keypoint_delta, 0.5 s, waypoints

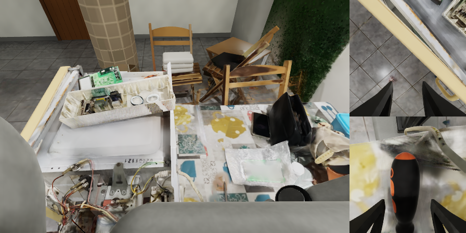R 169 609 69, -16 97 -19, -98 -14 10, 55. L -427 219 347, 20 94 27, 79 0 -62, 36. Base. Camera 649, 0 72 69, 100 -1 0

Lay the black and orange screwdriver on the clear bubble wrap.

R503521497462495501540506494 L500500500503500498496500503 B500500500
